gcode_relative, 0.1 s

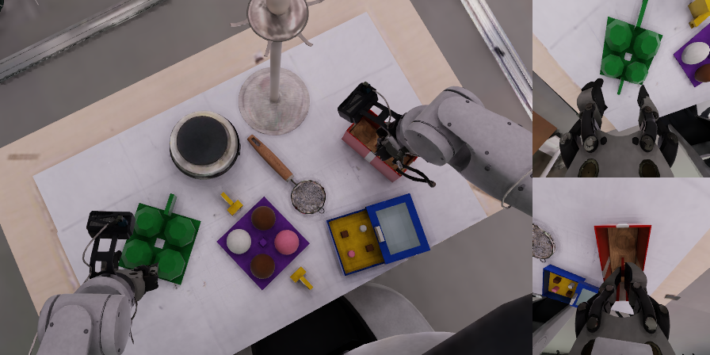R 340 -294 59, 19 7 -98, 34 -94 0, 5. L 339 220 104, 26 -15 -95, -48 -88 1, 56. Camera 230 20 1024, 16 -8 -98, -46 -89 0

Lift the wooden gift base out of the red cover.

T1 G91 G1 X0.0 Y0.0 Z0.0 A0.0 B0.0 C0.0 S0.0
T2 G91 G1 X0.0 Y0.0 Z0.0 A0.0 B0.0 C0.0 S56.6
